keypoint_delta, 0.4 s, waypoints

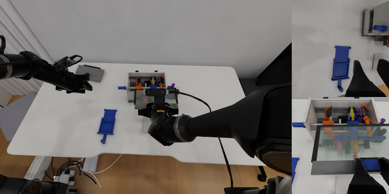R 44 511 292, -1 67 75, 100 -1 2, 30. L -247 479 352, 37 89 27, 92 -39 4, 31. Camera 684, 0 84 54, 100 0 0

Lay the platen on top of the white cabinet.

R472514483532494506471495504 L500500500496502500505499500
